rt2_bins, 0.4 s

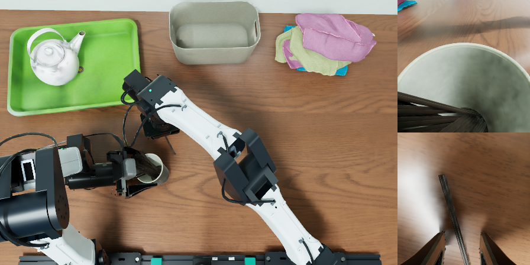R 354 105 13, 2 1 -100, 27 -96 0, 25. L 230 131 66, 13 -96 -23, -99 -14 0, 66. Camera 44 39 904, 33 -3 -94, -1 -100 3

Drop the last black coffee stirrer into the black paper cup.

0 129 129 128 130 127 128 255 128 128 128 128 128 128 72
